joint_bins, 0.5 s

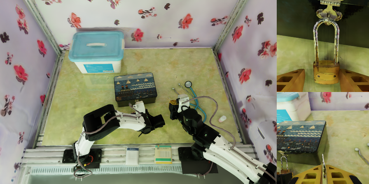R joints 43 29 15 -6 21 15, 232 -171 167, 88 34 -32, 32 -94 -11, 2. L joints -71 117 66 -31 -50 -83, 243 2 15, 75 18 -64, 26 -97 3, 41. Camera -152 11 960, 49 -1 -87, -2 -100 0

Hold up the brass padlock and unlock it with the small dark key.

128 128 128 128 128 128 0 129 127 126 132 128 131 106
